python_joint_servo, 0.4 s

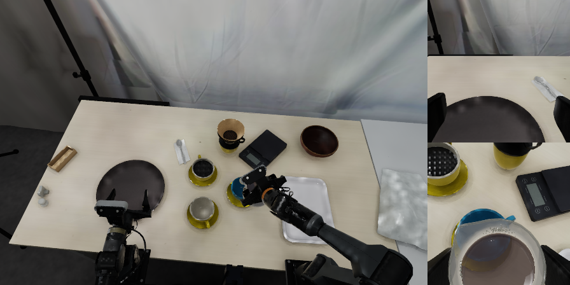R joints 48 73 -43 -29 33 32, 257 -114 186, 59 23 -77, 54 -83 16, 75. L joints 3 -1 0 0 14 4, 185 312 195, 99 9 -14, 9 -99 -6, 100. Camera -137 15 1023, 56 3 -83, 8 -100 2
right.servo_j([0.835, 1.269, -0.742, -0.514, 0.569, 0.559])
right.gripper.move(0.075)
left.servo_j([0.056, -0.009, -0.008, -0.004, 0.238, 0.069])
left.gripper.move(0.100)

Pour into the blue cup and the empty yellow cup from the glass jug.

right.servo_j([1.058, 1.440, -0.830, -0.500, 0.386, 0.497])
right.gripper.move(0.065)
